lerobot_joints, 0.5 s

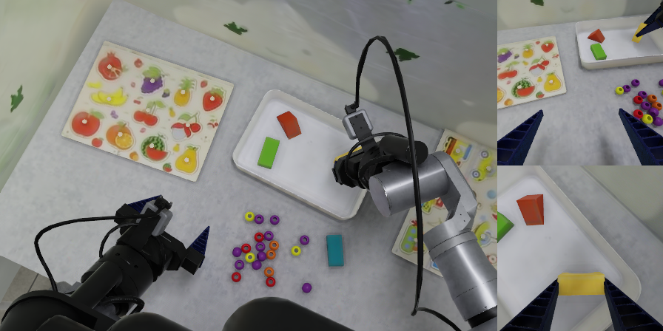R joints -60 -26 55 -65 -57 53 -93, 498 -20 34, 33 38 -87, 75 -66 0, 59. L joints 49 19 -11 -141 11 29 92, 248 220 105, 81 -13 -58, -15 -99 0, 103. Camera 124 33 1119, 24 11 -96, 41 -91 0
{"right_j1.pos": -59.8, "right_j2.pos": -26.4, "right_j3.pos": 55.0, "right_j4.pos": -65.2, "right_j5.pos": -56.8, "right_j6.pos": 52.8, "right_j7.pos": -92.6, "right_grip.pos": 57, "left_j1.pos": 48.6, "left_j2.pos": 18.8, "left_j3.pos": -11.4, "left_j4.pos": -141.5, "left_j5.pos": 11.0, "left_j6.pos": 28.7, "left_j7.pos": 92.1, "left_grip.pos": 100}

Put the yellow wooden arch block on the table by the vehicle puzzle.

{"right_j1.pos": -53.5, "right_j2.pos": -41.9, "right_j3.pos": 53.6, "right_j4.pos": -96.7, "right_j5.pos": -52.9, "right_j6.pos": 62.2, "right_j7.pos": -77.5, "right_grip.pos": 45, "left_j1.pos": 48.6, "left_j2.pos": 18.8, "left_j3.pos": -11.4, "left_j4.pos": -141.5, "left_j5.pos": 11.0, "left_j6.pos": 28.7, "left_j7.pos": 92.1, "left_grip.pos": 100}
